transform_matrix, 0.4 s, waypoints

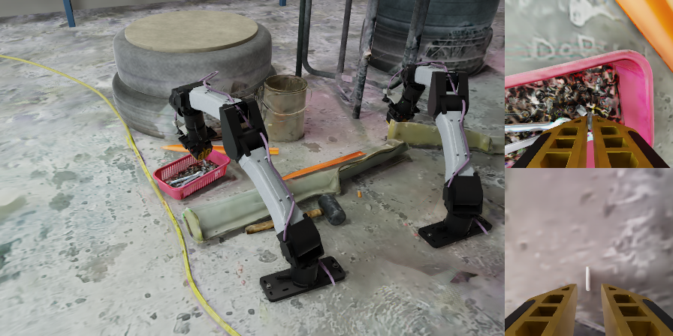R 524 -427 25, 31 4 -95, 8 -100 -2, 21. L 515 325 67, 19 -14 -97, 26 -95 19, 4. Camera -586 593 788, 77 -31 -56, -37 -93 0
right matrix: 0.947 0.075 0.311 0.524 0.065 -0.997 0.045 -0.427 0.313 -0.022 -0.949 0.025; gripper: 0.021
left matrix: 0.946 0.258 0.195 0.515 0.287 -0.948 -0.140 0.325 0.149 0.189 -0.971 0.067; gripper: 0.004

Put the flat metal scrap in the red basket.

right matrix: 0.946 0.074 0.317 0.524 0.064 -0.997 0.044 -0.426 0.319 -0.021 -0.947 0.025; gripper: 0.020
left matrix: 0.947 0.258 0.194 0.515 0.287 -0.948 -0.141 0.325 0.148 0.189 -0.971 0.067; gripper: 0.017
